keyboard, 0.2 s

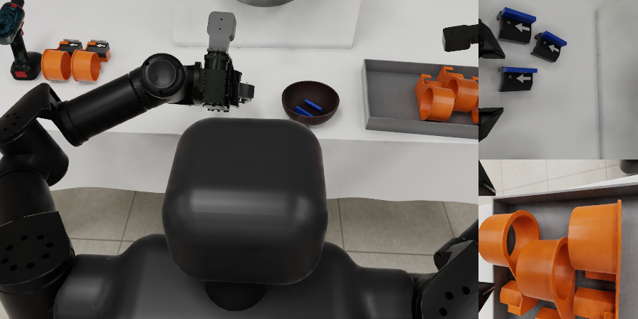R 560 604 741, 19 98 -2, 17 -1 99, 93. L -31 630 780, 8 71 70, 99 0 -11, 60. Camera 685, -1 74 68, 100 2 0

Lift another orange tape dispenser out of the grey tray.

R> d5 f24 w2 L> f16 w18
